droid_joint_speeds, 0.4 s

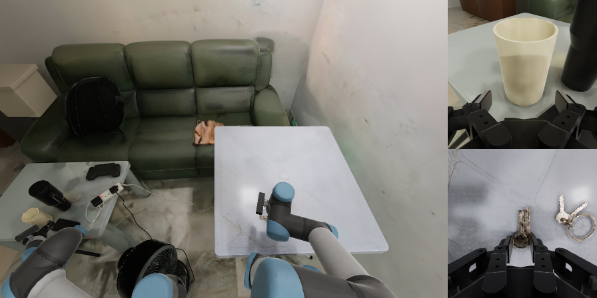R joints -198 -103 154 -141 -90 -92, 281 -202 305, 0 0 -100, 96 -29 0, 25. L joints -117 1 54 -203 -109 12, 367 1071 70, 66 56 -50, 64 -77 0, 85. Camera -43 27 1259, 62 -2 -78, -4 -100 0

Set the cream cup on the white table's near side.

[0.01, -0.01, -0.01, 0.02, 0.00, 0.01, 0.86, 0.00, 0.00, 0.00, 0.00, 0.00, 0.00, 0.00]
